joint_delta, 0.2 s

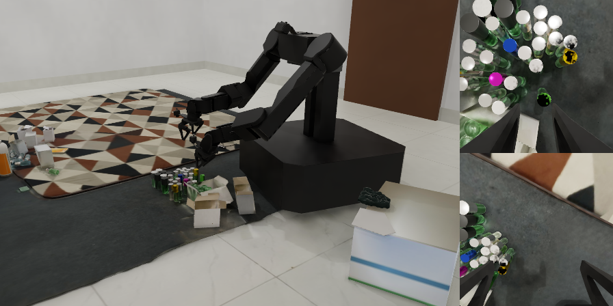R joints -24 32 36 -87 -41 -72 74, 426 -344 214, 18 -18 -97, -71 -71 0, 99. L joints 44 0 -88 58 51 11 -43, 430 -127 133, 26 -34 -90, -82 -58 -2, 37. Camera 954 1681 879, -33 -88 -34, -94 35 0

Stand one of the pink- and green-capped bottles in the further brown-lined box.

L488513495473499491515501
